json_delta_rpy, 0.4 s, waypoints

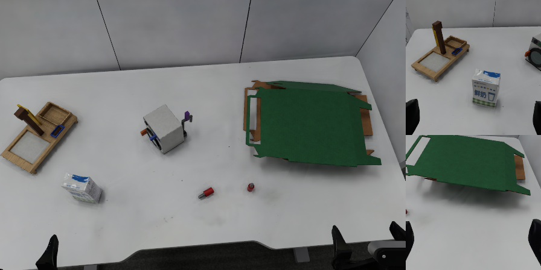R 102 -320 233, 87 -5 -50, -1 -100 8, 100. L 111 305 246, 88 0 -48, 0 -100 -1, 100. Camera 12 -15 845, 45 -2 -89, -5 -100 0

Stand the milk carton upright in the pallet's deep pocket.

{"left": {"position": {"x": 23.7, "y": 7.5, "z": -4.7}, "rotation": {"roll": 3.7, "pitch": 8.3, "yaw": 0.5}}}
